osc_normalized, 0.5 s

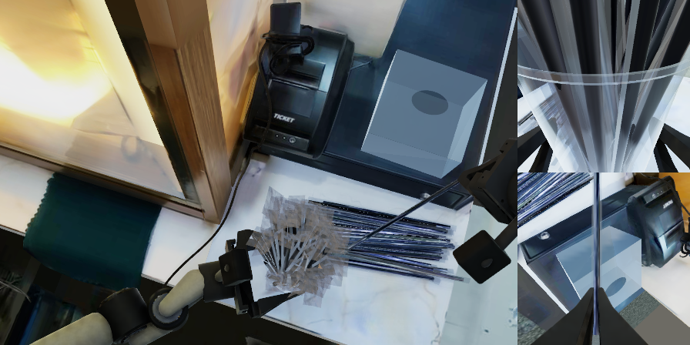R 494 -122 271, 28 48 -83, 24 80 55, 4. L 371 50 52, 47 -88 -8, -88 -47 -1, 75. Camera 204 54 984, 30 9 -95, 29 -96 0

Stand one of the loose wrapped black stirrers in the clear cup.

[-0.059, 0.355, 0.257, -0.156, -0.419, 0.371, 1.00, 0.000, 0.000, 0.000, 0.000, 0.000, 0.000, -0.52]
